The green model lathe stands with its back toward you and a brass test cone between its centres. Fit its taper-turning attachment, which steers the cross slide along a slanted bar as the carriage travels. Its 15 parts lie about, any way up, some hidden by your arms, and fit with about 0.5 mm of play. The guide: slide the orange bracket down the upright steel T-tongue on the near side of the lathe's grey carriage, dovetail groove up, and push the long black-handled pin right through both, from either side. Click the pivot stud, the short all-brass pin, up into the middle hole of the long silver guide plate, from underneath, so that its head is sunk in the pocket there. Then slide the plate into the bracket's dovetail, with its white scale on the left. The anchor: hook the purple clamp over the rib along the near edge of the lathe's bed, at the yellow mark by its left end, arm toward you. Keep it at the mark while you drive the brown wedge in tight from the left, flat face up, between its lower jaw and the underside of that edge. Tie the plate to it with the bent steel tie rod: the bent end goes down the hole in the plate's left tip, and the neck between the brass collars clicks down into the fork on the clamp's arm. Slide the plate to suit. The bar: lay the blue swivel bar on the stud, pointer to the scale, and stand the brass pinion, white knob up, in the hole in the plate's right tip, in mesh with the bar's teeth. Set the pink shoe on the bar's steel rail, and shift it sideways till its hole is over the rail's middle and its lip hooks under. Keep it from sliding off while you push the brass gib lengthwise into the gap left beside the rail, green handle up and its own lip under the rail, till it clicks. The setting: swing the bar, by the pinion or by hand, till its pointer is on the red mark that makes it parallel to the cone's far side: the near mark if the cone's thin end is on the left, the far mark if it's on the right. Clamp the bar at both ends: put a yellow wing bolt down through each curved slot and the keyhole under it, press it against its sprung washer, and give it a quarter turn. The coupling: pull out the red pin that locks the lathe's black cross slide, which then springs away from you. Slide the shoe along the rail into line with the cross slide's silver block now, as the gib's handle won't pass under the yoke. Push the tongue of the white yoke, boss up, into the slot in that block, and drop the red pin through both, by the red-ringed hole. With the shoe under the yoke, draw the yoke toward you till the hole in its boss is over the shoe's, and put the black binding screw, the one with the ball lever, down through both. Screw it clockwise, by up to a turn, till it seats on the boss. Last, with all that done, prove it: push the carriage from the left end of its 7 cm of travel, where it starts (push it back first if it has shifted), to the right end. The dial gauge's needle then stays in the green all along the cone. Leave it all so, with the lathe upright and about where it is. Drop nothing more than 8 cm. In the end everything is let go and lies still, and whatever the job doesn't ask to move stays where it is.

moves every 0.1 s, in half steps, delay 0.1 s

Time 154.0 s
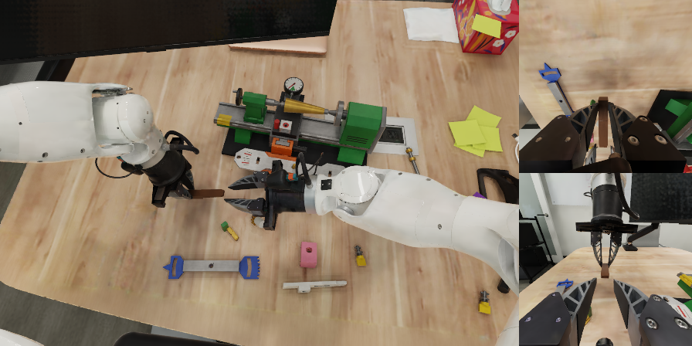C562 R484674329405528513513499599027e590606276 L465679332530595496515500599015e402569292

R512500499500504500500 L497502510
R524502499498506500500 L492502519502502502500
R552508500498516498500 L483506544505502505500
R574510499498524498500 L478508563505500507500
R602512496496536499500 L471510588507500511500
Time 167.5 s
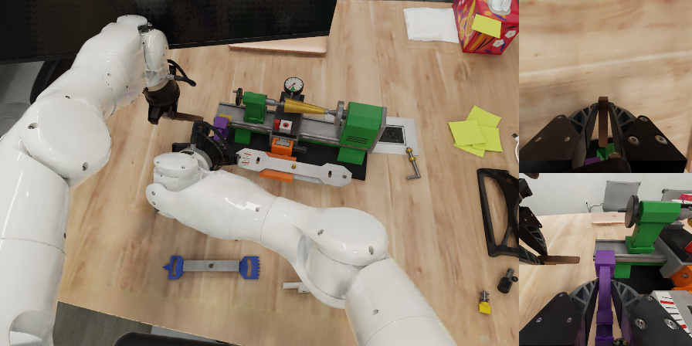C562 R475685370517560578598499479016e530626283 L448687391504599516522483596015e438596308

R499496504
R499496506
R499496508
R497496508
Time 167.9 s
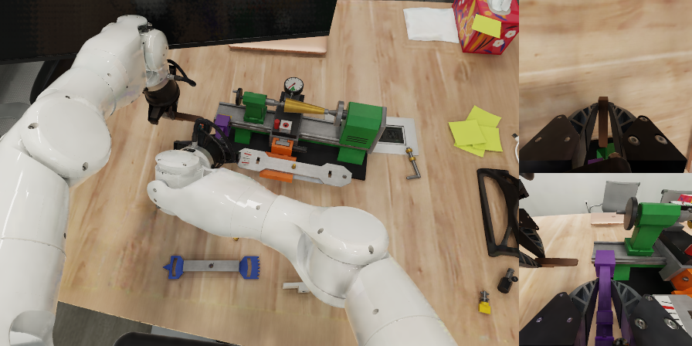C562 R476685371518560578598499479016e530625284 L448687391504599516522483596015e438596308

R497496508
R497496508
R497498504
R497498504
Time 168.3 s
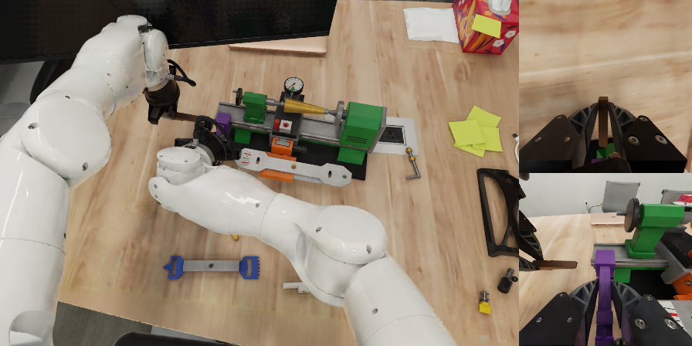C562 R476685373518560578598499479016e529625284 L448687391504599516522483596015e438596308

R495496507
R497496508
R500500500
R500500500
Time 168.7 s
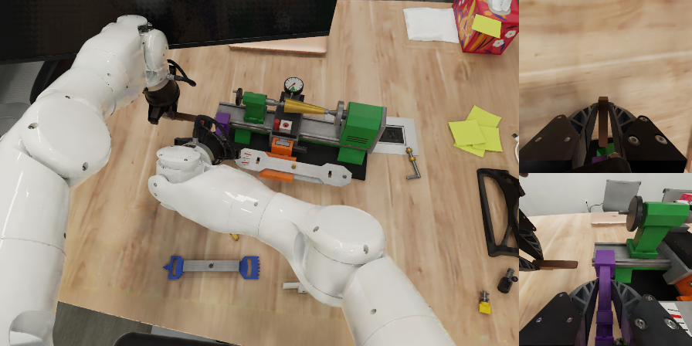C562 R475685373517561578598499479016e528625284 L448687391504599516522483596015e438596308

hold
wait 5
R500502500
R500504498
R500506498
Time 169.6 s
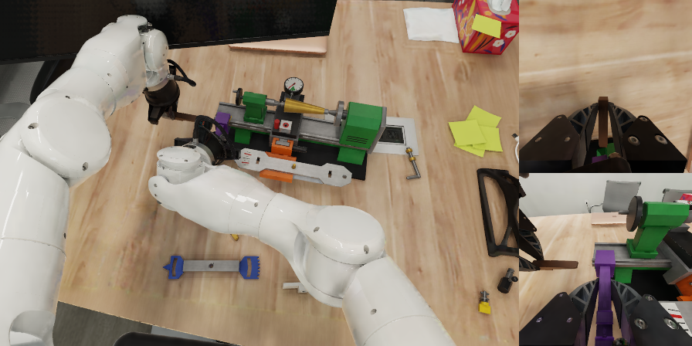C562 R475685373517560578598499479016e528625284 L448687391504599516522483596015e438596308

R500506498
R498508498
R498508498
R498506498
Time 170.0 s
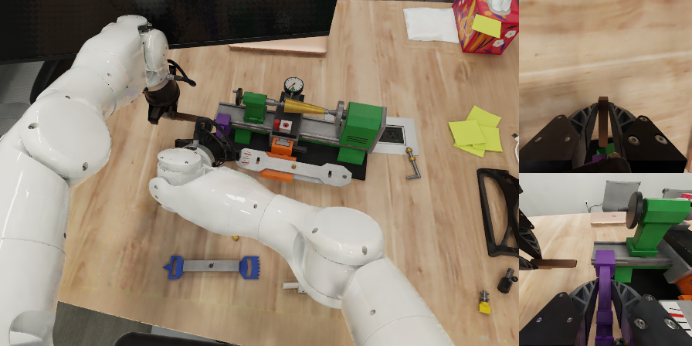C562 R476686373517560578598499479016e528625283 L448687391504599516522483596015e438596308

R500500500
hold
hold
hold
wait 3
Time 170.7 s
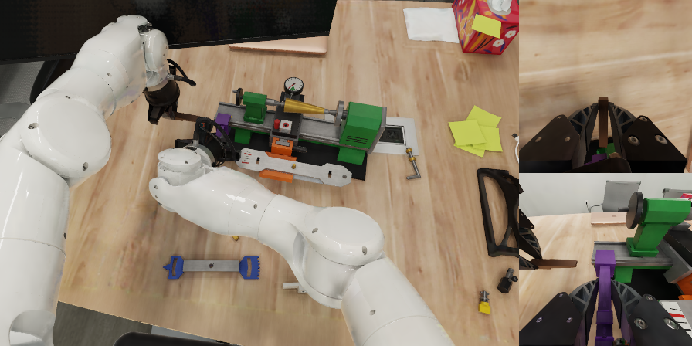C562 R476686373517560578598499479016e528625283 L448687391504599516522483596015e438596308

L506500499
L512500497498498500500
L520500496
L520500496496500500500
L518500496e518512500
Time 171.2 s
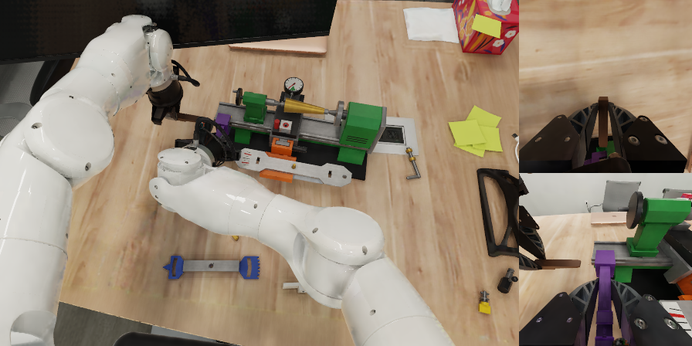C562 R476686373517560578598499479016e528625283 L450687390504599515521485597015e439596308

L516502498
L514502496498498500500
L514500498e518512500
L512502499
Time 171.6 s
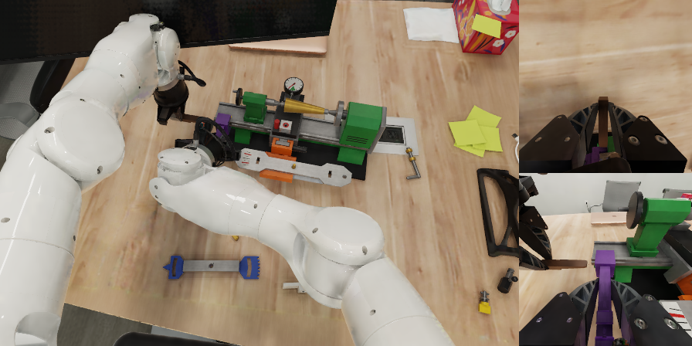C562 R476686373517560578598499479016e528625283 L453687389504599513521486597015e442597308

L506502497
Le510508499
Le510510499
Le510512499
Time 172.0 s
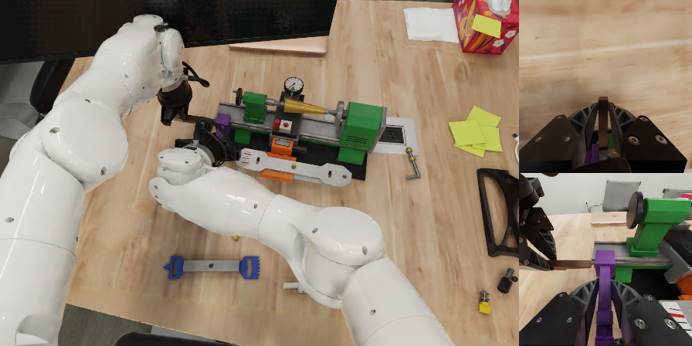C562 R476686373517560578598499479016e528625283 L454687389504599513521487597015e443597308

Le510514499
Le510514499
Le510514499
Le510514499
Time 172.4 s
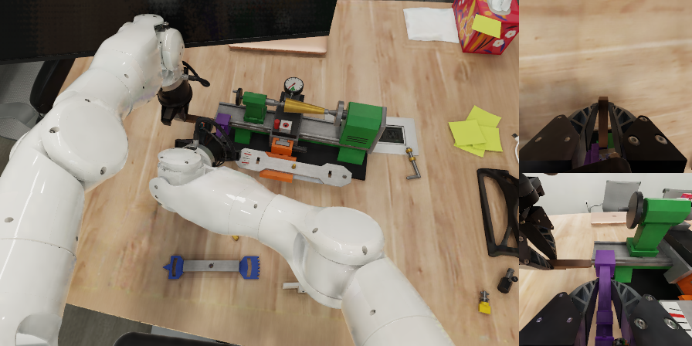C562 R476686373517560578598499479016e528625283 L455687389504599513521487597015e443597308

Le510514499
Le510514499
Le510514499
Le510514499
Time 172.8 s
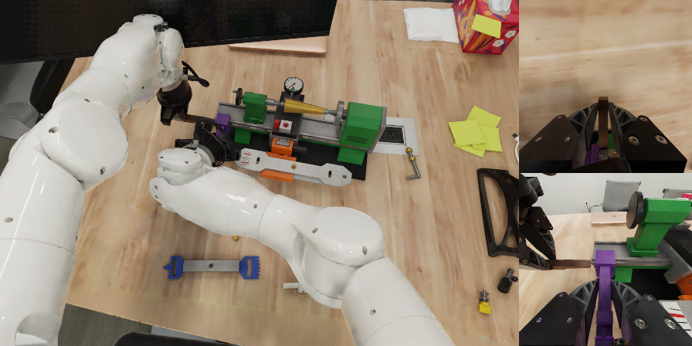C562 R476686373517560578598499479016e528625283 L454687389503599513521487597015e443597308

Le510514499
Le510514499
Le512514499
L500502500498500500500e516518498
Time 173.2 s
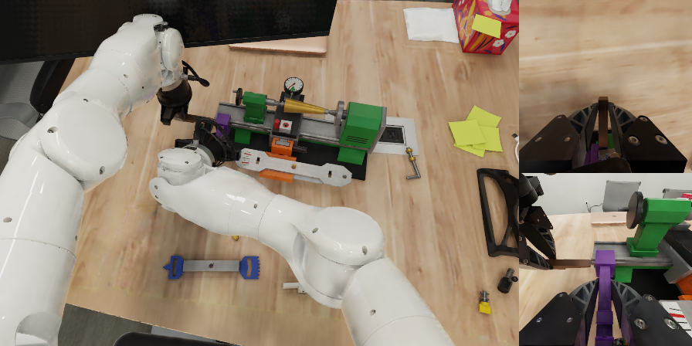C562 R476686373517560578598499479016e528625283 L454687389504599513521486597015e443597308

L500502500e520524496
L504504501
L506502499e514516496
L506500499
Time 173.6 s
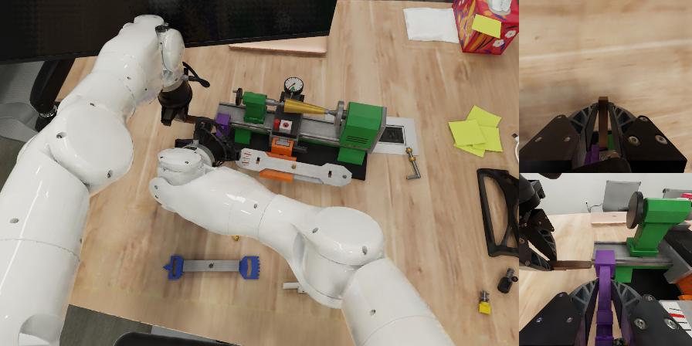C562 R476686373517560578598499479016e528625283 L455688389503599512521487597015e444599308

L508498499e518516498
L504496501e518518498
L504498501e520520496
L508498499498500500500e522520495
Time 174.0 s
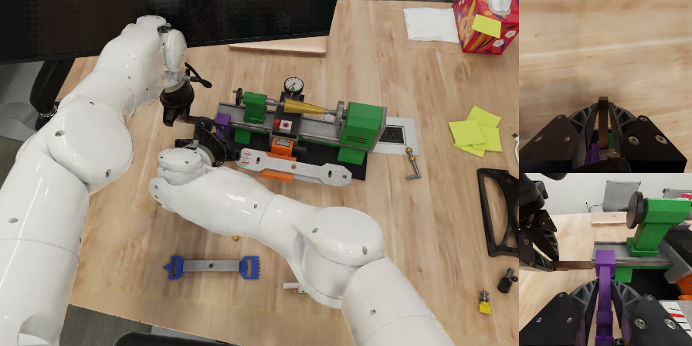C562 R476686373517560578598499479016e528625283 L456688389503599512521487597015e444598308

L510498499e522520497
L510500499
L510500499
L512498499e516512498
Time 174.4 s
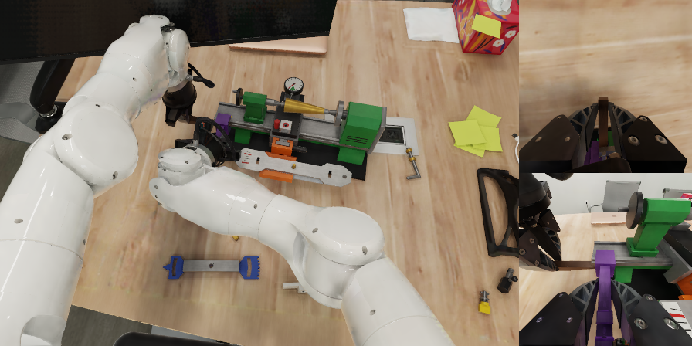C562 R476686373517560578598499479016e528625283 L457688388503599512520488597015e446599308

L512496499e518512498
L516496498e520516498
L500500500500500500500
hold
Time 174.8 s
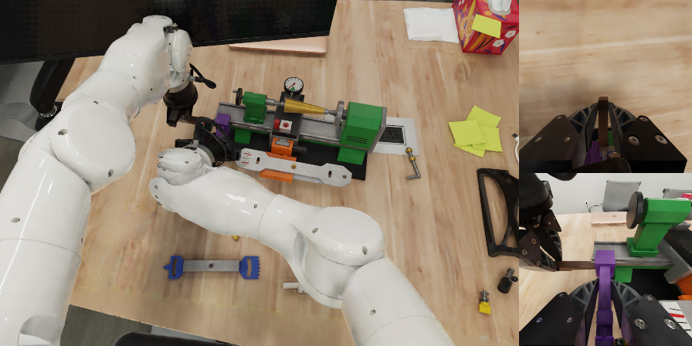C562 R476686373517560578598499479016e528625283 L457688388502599512520488597015e445598308

hold
hold
hold
hold
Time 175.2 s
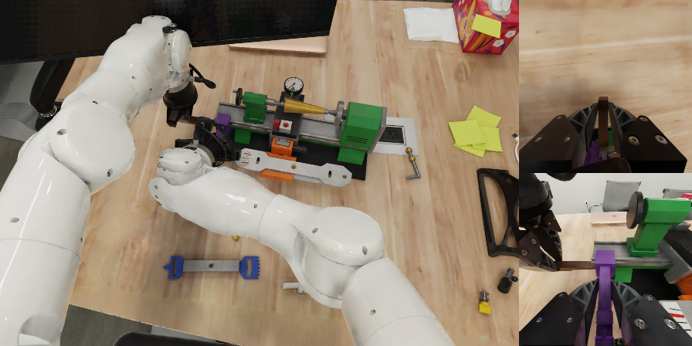C562 R476686373517560578598499479016e528625283 L457688388502599512520488597015e445598308

hold
hold
hold
L502498500
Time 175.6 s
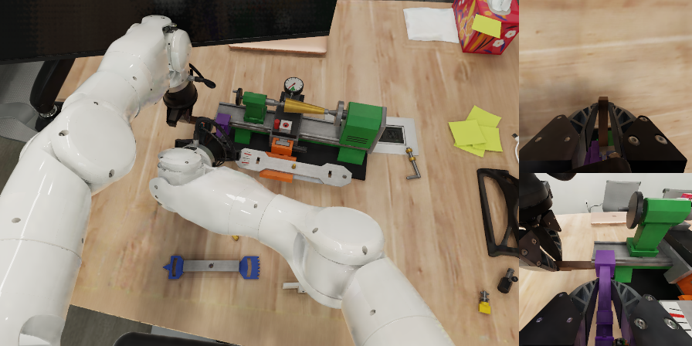C562 R476686373517560578598499479016e528625283 L457688388502599512520488597015e445598308

L502496502
L502496502
L502496502
L504498500
L506496499
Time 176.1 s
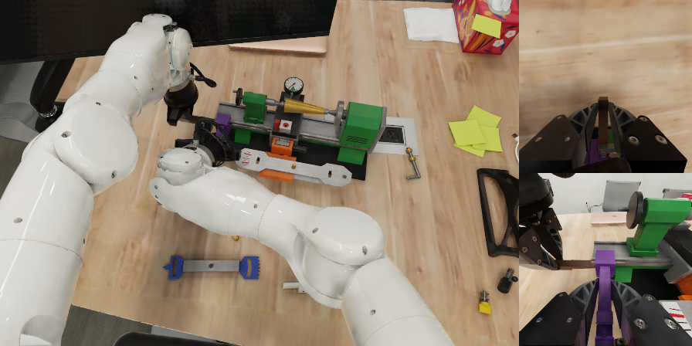C562 R476686373517560578598499479016e528625283 L458687388502599512520488597015e446598308

L506496501
L504498500
L508498499
L508500499
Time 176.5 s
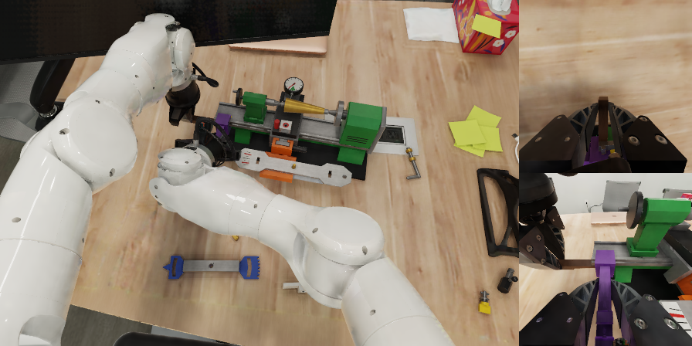C562 R476686373517560578598499479016e528625283 L459687388502599512520488597015e446597308

L508500499
L508500499
L508500499
L506498499
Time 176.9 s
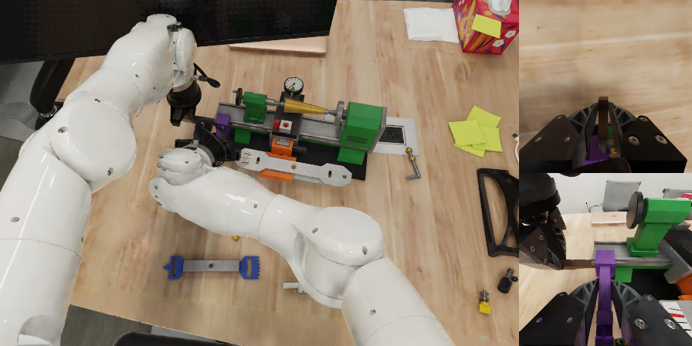C562 R476686373517560578598499479016e528625283 L459687388502599512520488597015e446597308

L504498500
L502500502
L500500500
hold
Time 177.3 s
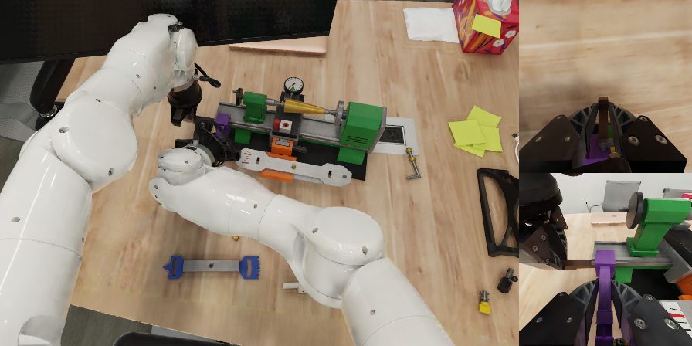C562 R476686373517560578598499479016e528625283 L460687388502599512520488597015e446597308

hold
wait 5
L504500500
L508500499
L510500499
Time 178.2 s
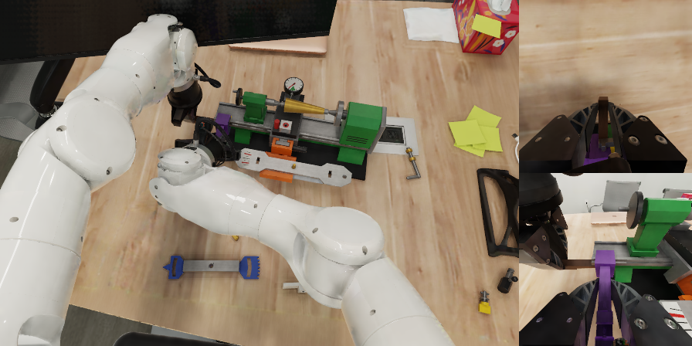C562 R476686373517560578598499479016e528625283 L460687388502599512520488597015e446597308

L514500496498500500500e516512498
L518500496e520514498
L518502496
L518502496e518514498
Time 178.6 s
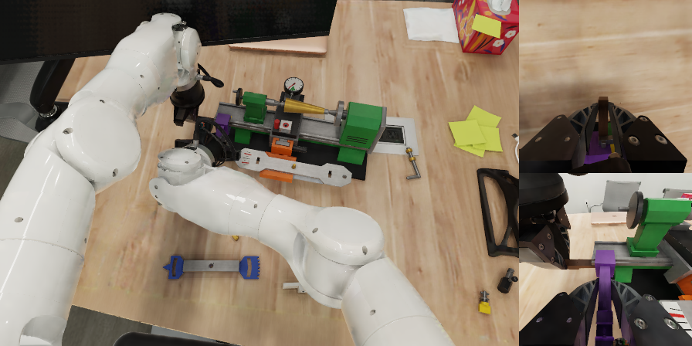C562 R475686373517560578598499479016e528625283 L461686387501599511520489597015e447597308

L520502496498502498500e522518495
L522502495e526522495
L522504495
L516502496e516514496
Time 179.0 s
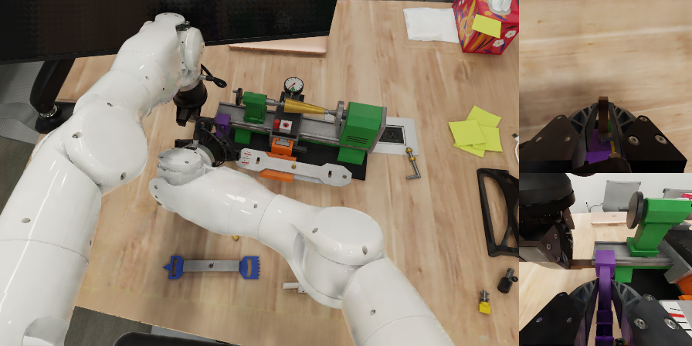C562 R475686373517560578598499479016e528625283 L463687387501599510520490597015e449598308

L514502498e516514496
L512502499e516514496
L510502499
L508500499
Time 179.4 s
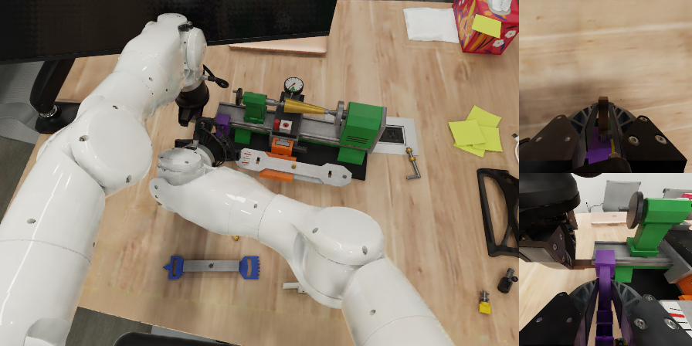C562 R475686373517560578598499479016e528625283 L464687387501599510520490597015e450599308

L506500499
L506500499e506508497
L506500497e506508497
L506500497e508508497
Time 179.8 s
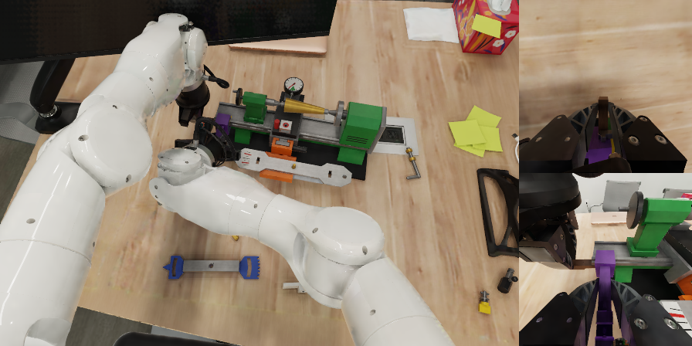C562 R475686373517560578598499479016e528625283 L464687387501599510521490597015e450599308

L506500499e512512497
L506500499e514516496
L506500499e512514497
L506500499e508510497
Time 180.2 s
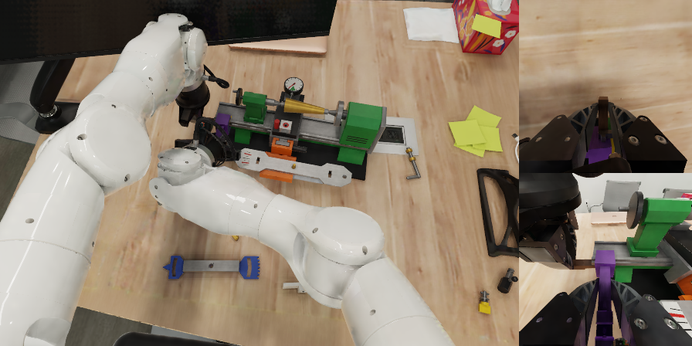C562 R475686373517560578598499479016e528625283 L464687387501599510521490597015e450599308

L504500500e508510497
L504500498e508510497
L504500500e508510497
L504500500e512512497
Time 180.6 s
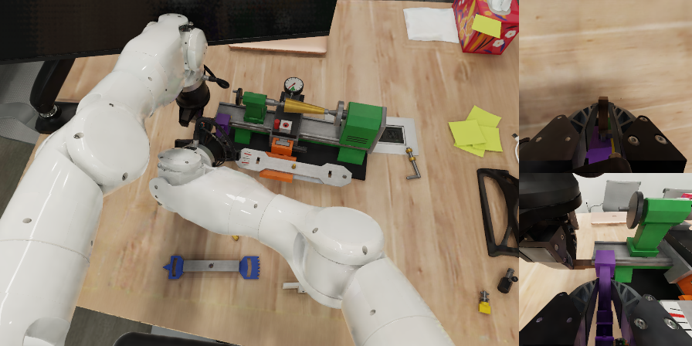C562 R475686373517560578598499479016e528625283 L464687387501599510521490597015e449599308

L504500500e512512497
L504500500e510510497
L504500500e510510497
Le510510497
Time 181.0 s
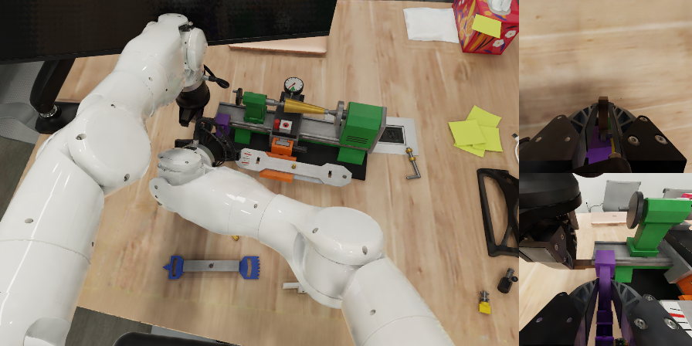C562 R475686373517560578598499479016e528625283 L464687387501599510521490597015e450599308

Le510510497
Le510512497
Le510512497
Le510512497
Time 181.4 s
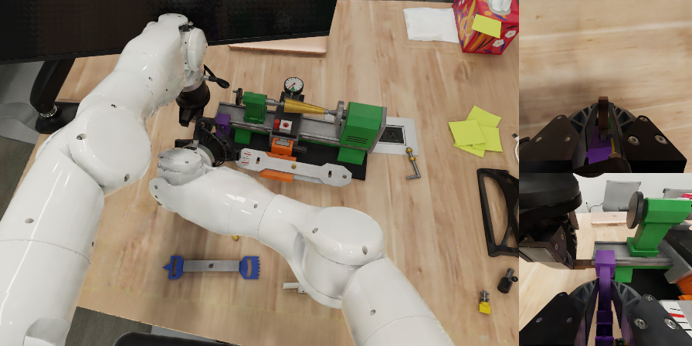C562 R475686373517560578598499479016e528625283 L464687387501599510521490597015e450599308

Le510512497
Le510512497
L500500500498500500514e510510497
L498500500500500500508e508510497
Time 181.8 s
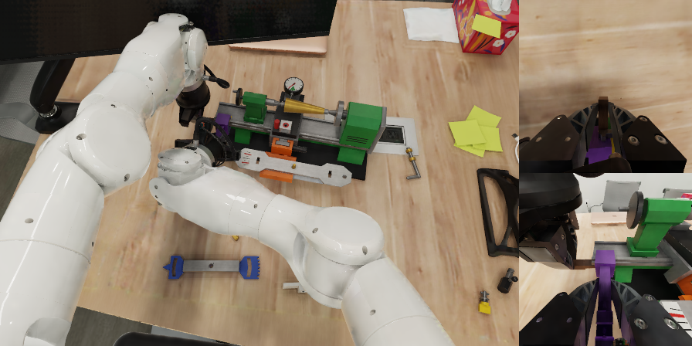C562 R475686373517560578598499479016e528625283 L465687387502600510521490597017e450599308

L480504504e492500501
L466498506e490504499
L469496508
L474500505500498498500
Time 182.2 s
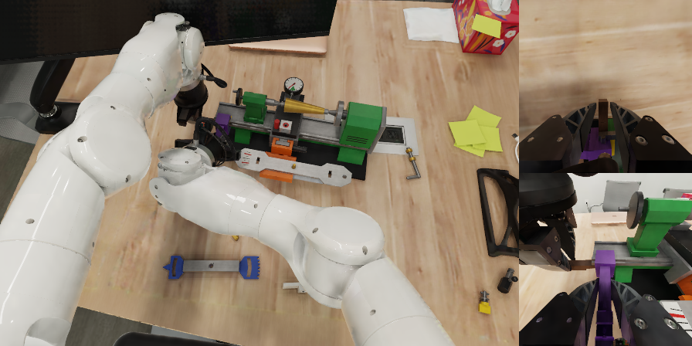C562 R475686373517560578598500479016e528625283 L463687387502599510521489597023e449599308

L478500503
L476500503503502488494
L480500502505506477494
L480494500506506469492
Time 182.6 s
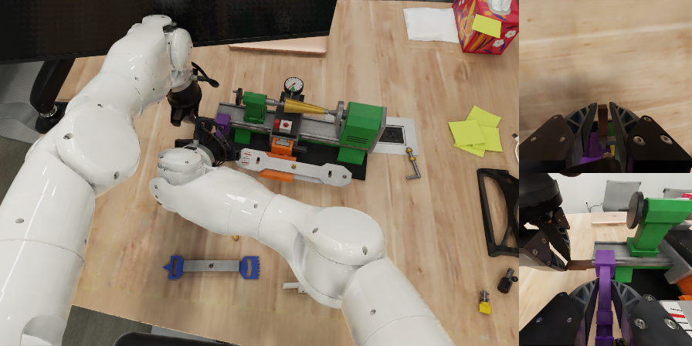C562 R475686373517560578598499479016e528625283 L460687388510599512522486597020e444599308

L488496499508506467494
L486498500508506467492
L490498499506508467495
L490502497506506467491
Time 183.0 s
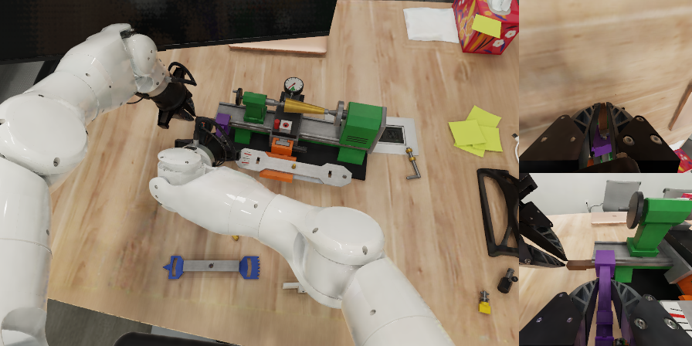C562 R475686373517560578598499479016e528625283 L460686388535592516523475594008e431596307

L488506497506506467494
L486506500504502481500
L482510500e496512497
L488504499
